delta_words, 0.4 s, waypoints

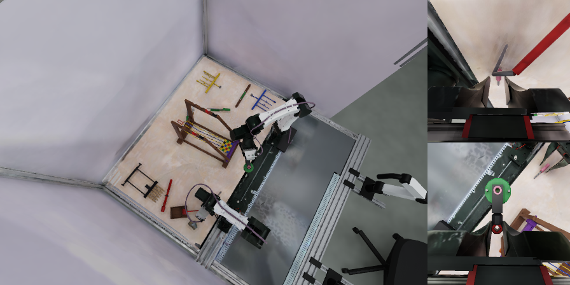R 195 1138 258, 9 71 -70, -99 1 -11, 25. L 16 1273 13, -5 100 -7, -78 1 63, 33. Camera 1298, 1 96 28, 100 -1 0

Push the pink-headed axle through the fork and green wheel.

R right 0 close 25 L left 3 down 10 near 1 tipnear 1 cw 1 close 1
